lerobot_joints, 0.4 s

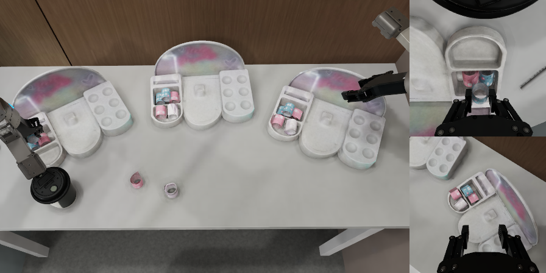R joints 96 66 -87 -79 56 56 42, 547 -348 229, 47 33 -82, 57 -82 -1, 45. L joints -94 55 110 -70 24 -37 -58, 530 421 68, 23 13 -96, -51 86 0, 26. Camera 122 -23 833, 46 0 -89, -1 -100 -1
{"right_j1.pos": 96.1, "right_j2.pos": 66.2, "right_j3.pos": -87.4, "right_j4.pos": -79.5, "right_j5.pos": 56.4, "right_j6.pos": 56.4, "right_j7.pos": 42.0, "right_grip.pos": 63, "left_j1.pos": -93.5, "left_j2.pos": 54.7, "left_j3.pos": 110.1, "left_j4.pos": -69.6, "left_j5.pos": 23.8, "left_j6.pos": -36.8, "left_j7.pos": -57.6, "left_grip.pos": 35}

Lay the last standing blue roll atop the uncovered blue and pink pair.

{"right_j1.pos": 96.1, "right_j2.pos": 66.2, "right_j3.pos": -87.4, "right_j4.pos": -79.5, "right_j5.pos": 56.4, "right_j6.pos": 56.4, "right_j7.pos": 42.0, "right_grip.pos": 63, "left_j1.pos": -92.7, "left_j2.pos": 54.4, "left_j3.pos": 110.3, "left_j4.pos": -69.3, "left_j5.pos": 24.3, "left_j6.pos": -36.4, "left_j7.pos": -56.7, "left_grip.pos": 56}
